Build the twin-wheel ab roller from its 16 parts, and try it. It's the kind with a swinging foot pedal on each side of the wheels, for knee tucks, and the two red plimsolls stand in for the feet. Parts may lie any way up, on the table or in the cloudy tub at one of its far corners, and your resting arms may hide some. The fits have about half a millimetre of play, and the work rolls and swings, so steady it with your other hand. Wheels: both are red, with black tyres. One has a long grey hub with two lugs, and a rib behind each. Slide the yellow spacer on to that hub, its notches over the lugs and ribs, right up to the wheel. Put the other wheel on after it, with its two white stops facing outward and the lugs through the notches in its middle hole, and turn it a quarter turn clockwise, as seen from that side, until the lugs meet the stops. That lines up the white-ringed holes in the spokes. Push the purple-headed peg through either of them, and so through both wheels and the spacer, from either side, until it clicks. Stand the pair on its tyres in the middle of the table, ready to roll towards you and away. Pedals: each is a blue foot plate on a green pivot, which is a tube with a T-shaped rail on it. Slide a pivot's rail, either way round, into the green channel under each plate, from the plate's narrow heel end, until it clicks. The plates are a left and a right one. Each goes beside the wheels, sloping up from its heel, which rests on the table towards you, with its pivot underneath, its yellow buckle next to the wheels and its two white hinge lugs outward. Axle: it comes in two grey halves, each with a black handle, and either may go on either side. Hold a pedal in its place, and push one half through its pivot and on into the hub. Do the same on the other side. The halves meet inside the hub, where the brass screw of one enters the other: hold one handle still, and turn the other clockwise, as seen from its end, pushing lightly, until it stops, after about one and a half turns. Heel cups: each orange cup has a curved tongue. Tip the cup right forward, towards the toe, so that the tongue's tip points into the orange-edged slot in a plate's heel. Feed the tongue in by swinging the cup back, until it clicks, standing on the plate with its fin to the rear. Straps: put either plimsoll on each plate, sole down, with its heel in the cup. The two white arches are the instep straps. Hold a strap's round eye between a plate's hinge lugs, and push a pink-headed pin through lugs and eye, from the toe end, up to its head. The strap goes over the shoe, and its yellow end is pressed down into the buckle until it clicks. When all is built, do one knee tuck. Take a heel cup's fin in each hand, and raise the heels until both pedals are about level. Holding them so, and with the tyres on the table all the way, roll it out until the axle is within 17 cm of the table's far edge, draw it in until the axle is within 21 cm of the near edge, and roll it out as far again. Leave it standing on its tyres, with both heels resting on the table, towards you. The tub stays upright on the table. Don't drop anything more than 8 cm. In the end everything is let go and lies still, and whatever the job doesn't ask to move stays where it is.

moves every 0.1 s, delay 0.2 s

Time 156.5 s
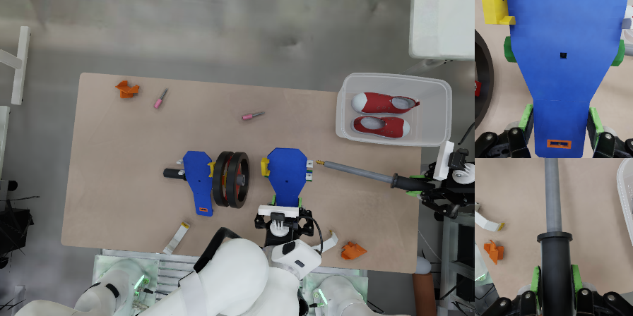C587 R604645238473596494527513595033e622575122 L530666227526573563595470495059e410575154

R506507489509486505490 L491517495
R499507494507490504490 L490518496
R491506497504495502490 L491517496
R492504500 L495510497
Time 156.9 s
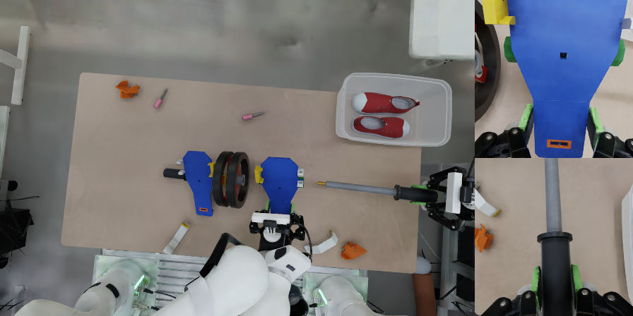C587 R606648233466594500507502600033e629578114 L527673224525573564596471495059e410575154

R491503502 L496509498
R491502502 L495510498
R488503502 L494513497
R492502502 L496507498
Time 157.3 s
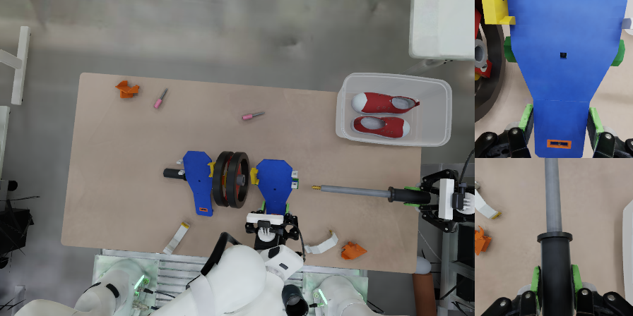C587 R602650233466594501505501600033e630579113 L525677223525573564596471495059e410575154

R494502502
R493502502
R492502502
R492502502
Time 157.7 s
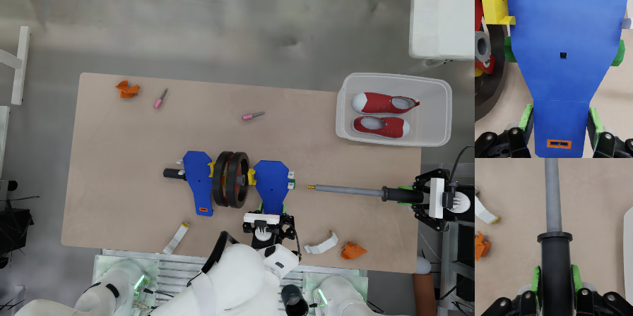C587 R599651233466594501505501600033e630579113 L524679222526573564595471495059e411575155

R493501501
R494501501
R497500501e495498499
Re495498499
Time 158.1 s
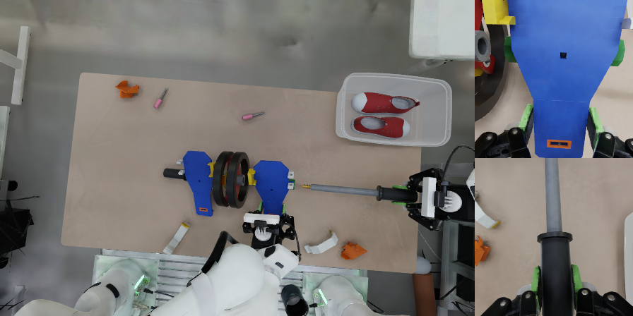C587 R596651234467594501505501600033e629579114 L524679222526573564595471495059e411575155

hold
hold
hold
hold
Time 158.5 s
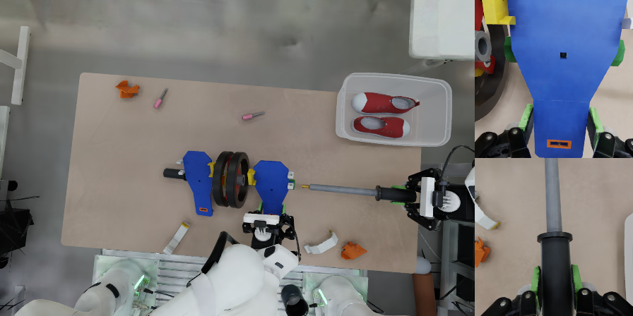C587 R596651234466594501505501600033e628578114 L524679222526573564595471495059e410575154

hold
R498502501
R495504501
R494505501500500501490
R494505501
R495504502
R494505502
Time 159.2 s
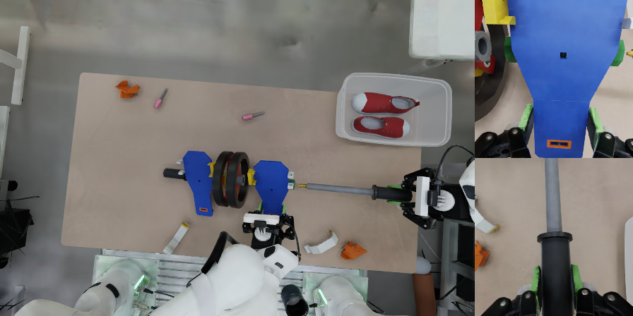C587 R594653234465594501505501600033e628578114 L524679222526573564595471495059e410575154

R495504502500499501490
R495503501
R494502501
R492502501
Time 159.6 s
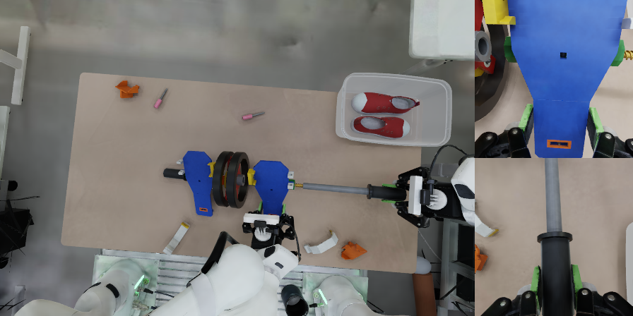C587 R592654234465594501505501600033e628578115 L524679222526573564596471495059e410575154

R492502501
R493502501
R493502501
R493502501
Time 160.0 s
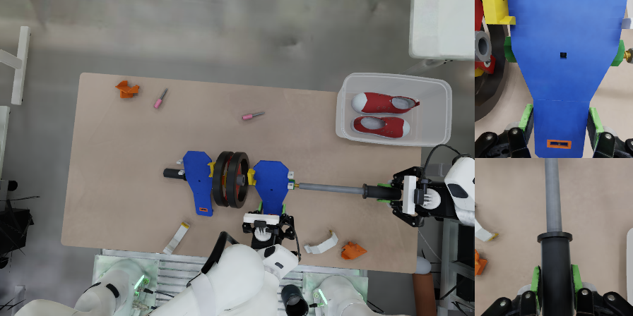C587 R589655234465593501504501600033e628578115 L524679222526573564596471495059e410575154

R493502501
R493502501
R493502501
R492502501
